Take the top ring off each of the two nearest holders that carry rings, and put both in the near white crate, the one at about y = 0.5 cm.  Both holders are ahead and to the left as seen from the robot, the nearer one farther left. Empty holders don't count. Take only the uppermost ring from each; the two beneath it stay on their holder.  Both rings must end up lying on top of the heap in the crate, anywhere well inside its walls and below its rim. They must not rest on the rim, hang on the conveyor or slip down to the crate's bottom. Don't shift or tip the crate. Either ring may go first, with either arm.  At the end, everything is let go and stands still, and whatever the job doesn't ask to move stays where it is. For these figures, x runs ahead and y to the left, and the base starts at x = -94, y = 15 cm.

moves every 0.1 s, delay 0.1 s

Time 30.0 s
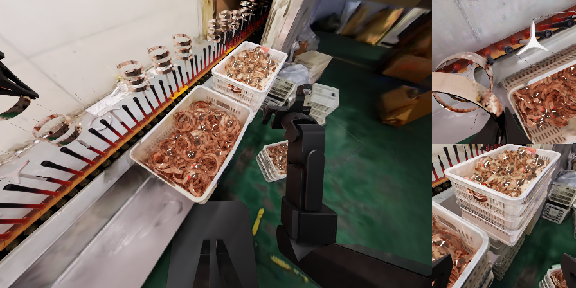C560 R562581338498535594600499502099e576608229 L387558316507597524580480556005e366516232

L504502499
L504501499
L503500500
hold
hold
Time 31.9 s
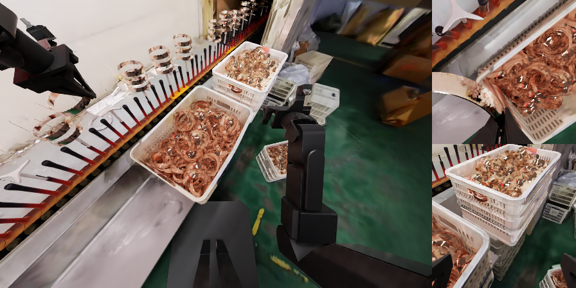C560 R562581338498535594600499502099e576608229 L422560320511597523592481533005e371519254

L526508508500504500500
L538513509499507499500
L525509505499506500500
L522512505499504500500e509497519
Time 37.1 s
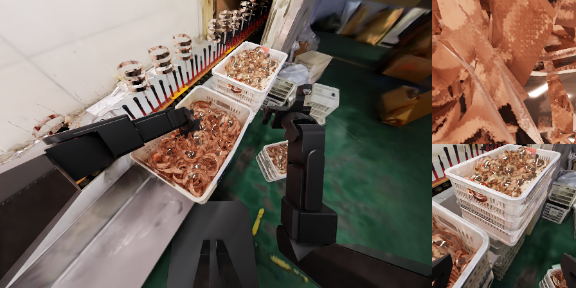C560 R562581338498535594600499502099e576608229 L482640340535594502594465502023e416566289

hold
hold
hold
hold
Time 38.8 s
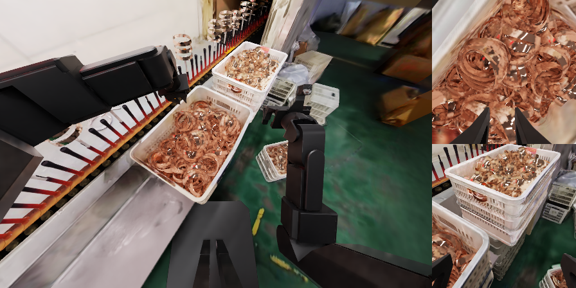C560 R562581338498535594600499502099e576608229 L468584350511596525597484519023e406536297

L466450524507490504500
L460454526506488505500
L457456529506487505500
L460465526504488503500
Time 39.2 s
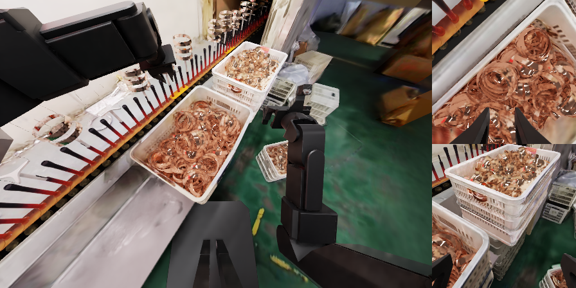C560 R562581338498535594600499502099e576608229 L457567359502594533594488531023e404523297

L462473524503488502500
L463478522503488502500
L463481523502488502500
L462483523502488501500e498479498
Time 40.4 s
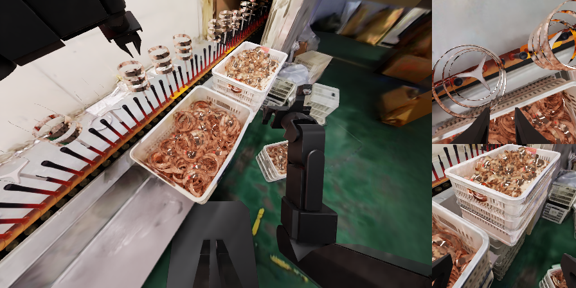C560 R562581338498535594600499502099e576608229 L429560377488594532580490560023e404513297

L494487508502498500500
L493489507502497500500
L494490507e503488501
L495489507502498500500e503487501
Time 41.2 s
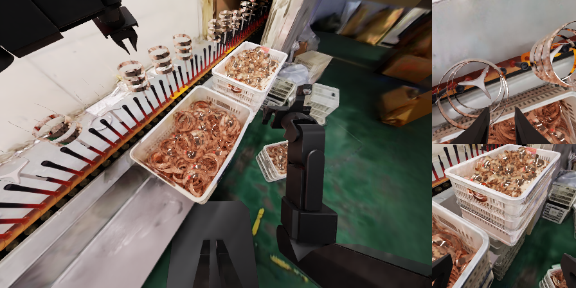C560 R562581338498535594600499502099e576608229 L426559379487594533577489563023e405510298

L500491502
L500491502
L500492502
L500496501
hold
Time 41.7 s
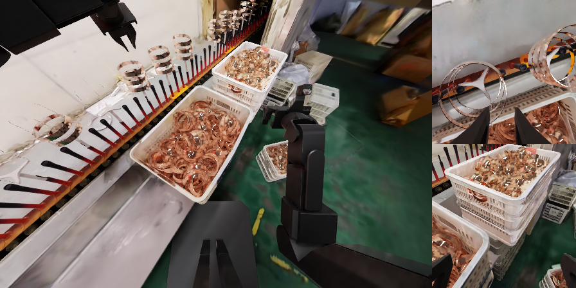C560 R562581338498535594600499502099e576608229 L425556380486593534577489563023e406509298

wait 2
L502506501494501496500
L504514503488501493500
L501517505487499492500
L499517505487499492500
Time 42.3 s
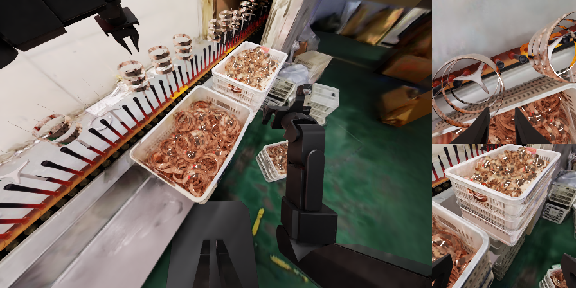C560 R562581338498535594600499502099e576608229 L428561381495598521579490561023e410509301

L496518505490498493500
L495519504492498495500
L497520501493499496500e516499508
L497517499495498498500e512497506
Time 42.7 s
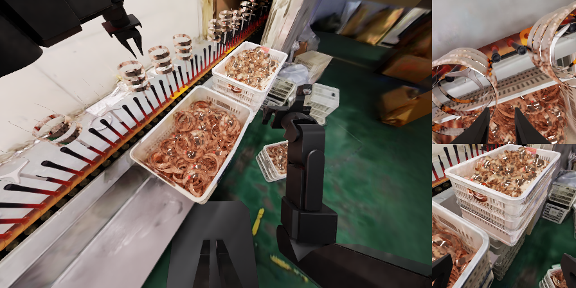C560 R562581338498535594600499502099e576608229 L430567382507599509578489561023e416509304

L492511500498498503500
L497506501
L500508501
L502511500
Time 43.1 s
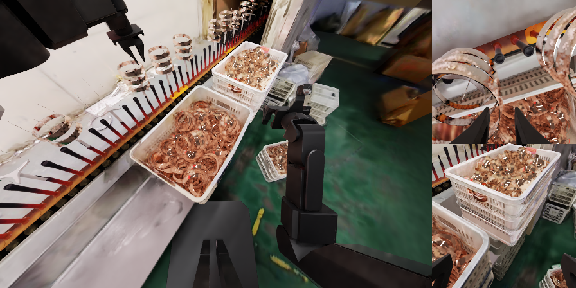C560 R562581338498535594600499502099e576608229 L427570383503600508577492563023e419509306

L502511499
L501514498e503502502
L501515497e504501502
L497509497
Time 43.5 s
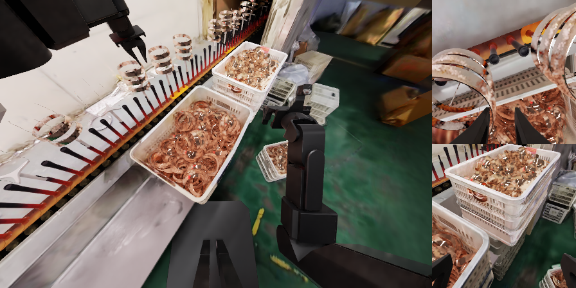C560 R562581338498535594600499502099e576608229 L428573383504600508577491563023e419509306

L499505498
L500505498
L500506498
L500505498
L500503499
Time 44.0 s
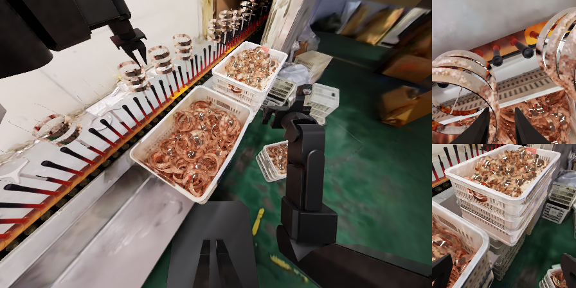C560 R562581338498535594600499502099e576608229 L428573383504600508577492563023e420509306

L500502499
L499502499
L500502499
L499502499
L499502499
L500502499
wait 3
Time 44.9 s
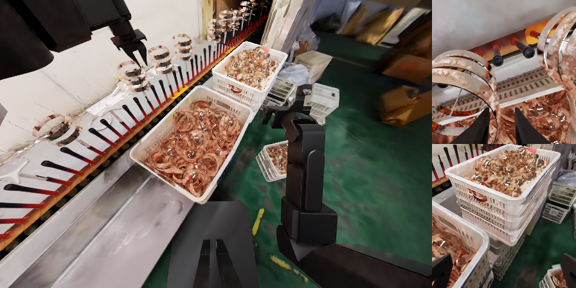C560 R562581338498535594600499502099e576608229 L428574383504600508577492563023e420509306

hold
L498501499
L497502498
L498501498500500500495
L499500499500500500495
L499499499500501499493
L499499499500501499493
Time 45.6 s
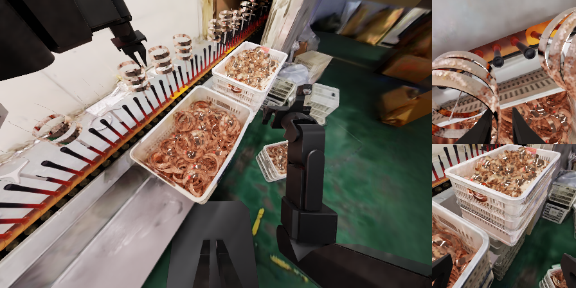C560 R562581338498535594600499502099e576608229 L428574383504600508577492563017e420510306

L498499499500500500493
L499499499500500500495
L501499499500500500495
L501499499500501500495
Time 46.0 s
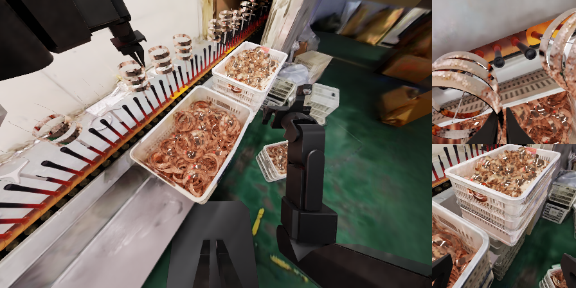C560 R562581338498535594600499502099e576608229 L428574383504600508577492563004e419510306

hold
hold
hold
L499487500500500500506
L500476500
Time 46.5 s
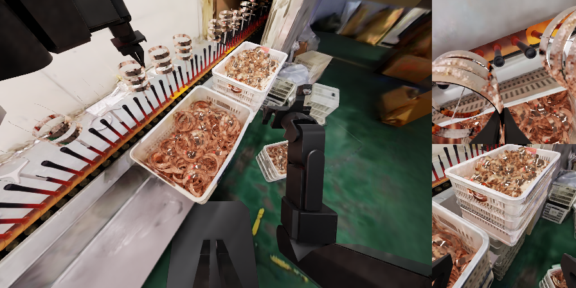C560 R562581338498535594600499502099e576608229 L428574382505600507578492562004e419508305

L499459502505500503500
L498443506510499507500
L500457505508501505500
L503481503504502503500
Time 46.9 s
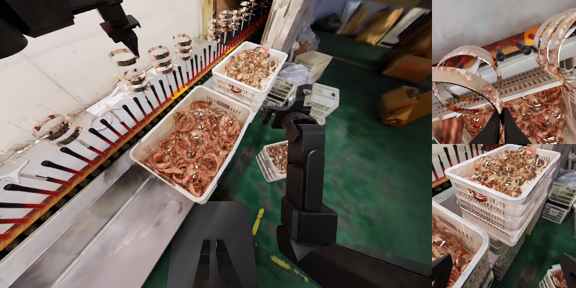C560 R562581338498535594600499502099e576608229 L428559383501599514577491563004e417503304

L501496501
L499497501
L498497501
L498497501
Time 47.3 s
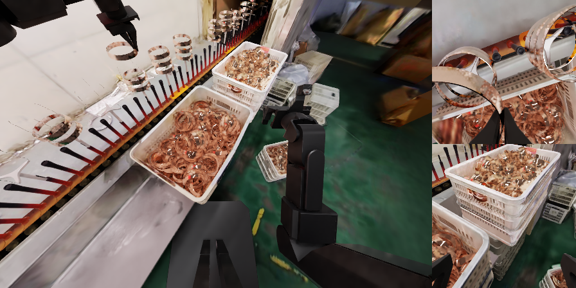C560 R562581338498535594600499502099e576608229 L428559383500599514578491562004e416501303

L499496501
L500497501
L500498501
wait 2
L514499494501506499500
L528500488502513498500
L529500487501513497500
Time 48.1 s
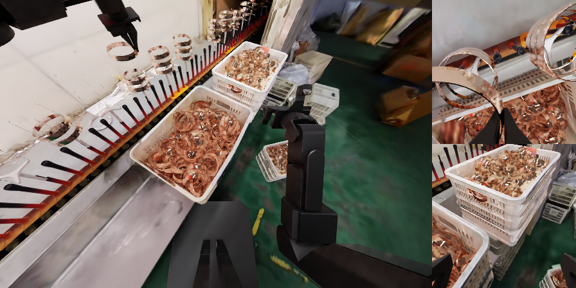C560 R562581338498535594600499502099e576608229 L431560381498599516582492556004e415501302

L530498486502513496500
L534498485503515496500
L529498486501512496500
L531500485501512496500
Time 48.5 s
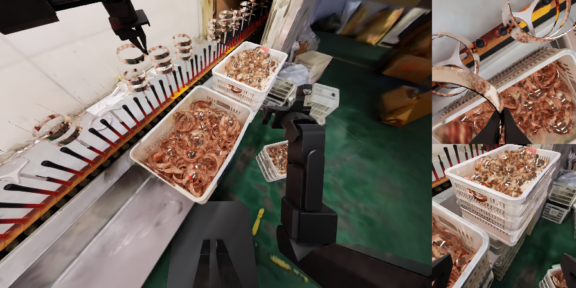C560 R562581338498535594600499502099e576608229 L441559376503598519590489542004e411501300

L535501484502515496500
L530502484501513496500
L529506484500511497500
L532508483500511496500
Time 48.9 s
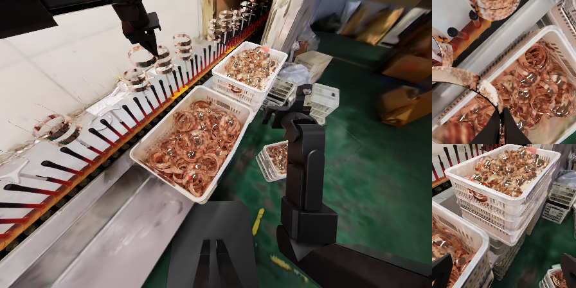C560 R562581338498535594600499502099e576608229 L452559372508597521596486526004e409503299

L536509481499512496500
L536512481499511496500
L537514482499509496500
L539516481498509497500
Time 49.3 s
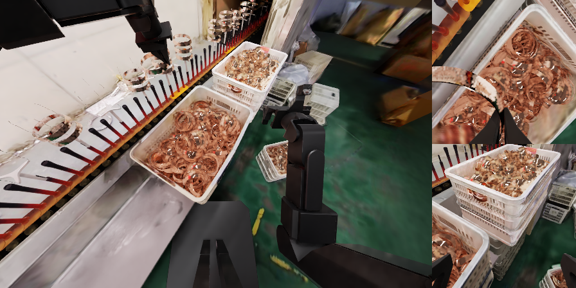C560 R562581338498535594600499502099e576608229 L463564366514597521598483513004e409505300

L531510486498507498500
L531510487498506497500
L533513486498505496500
L540519481497507497500
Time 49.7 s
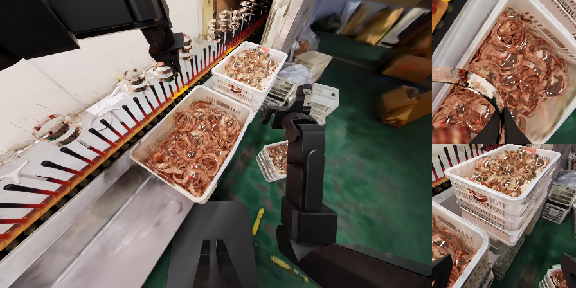C560 R562581338498535594600499502099e576608229 L472568362517597519598482507004e412509302

L531512485498506498500
L529509486498506497500e510515506
L531512485498505496500e511519506
L540519481498507496500
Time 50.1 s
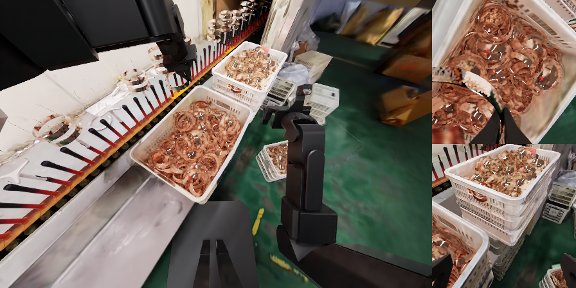C560 R562581338498535594600499502099e576608229 L482574358519597517598480502004e416514305

L531512485498506498500
L528509486498505498500
L530511486499505497500
L538518480498507496500
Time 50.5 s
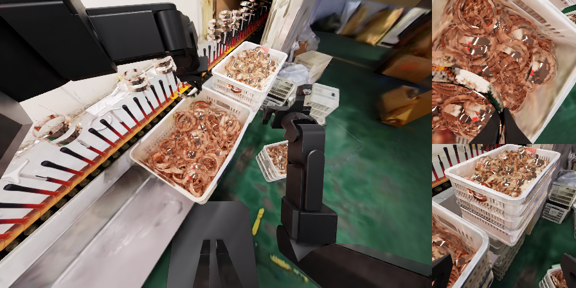C560 R562581338498535594600499502099e576608229 L492579354522596515598479496004e421519307

L529512484497506497500
L525513487497505498500
L526517489498504497500
L532527484497505497500e519529504
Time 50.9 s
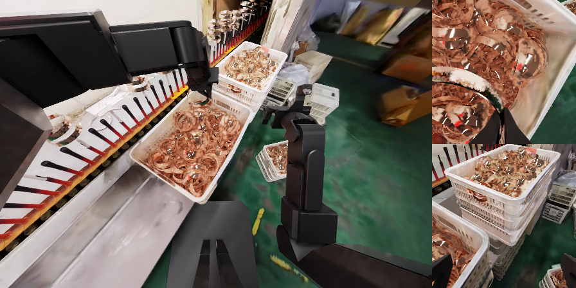C560 R562581338498535594600499502099e576608229 L501585349525596512597477489004e426525309

L522519488497503498500
L517520492496502497500
L515524497497502497500
L517535493495501497500
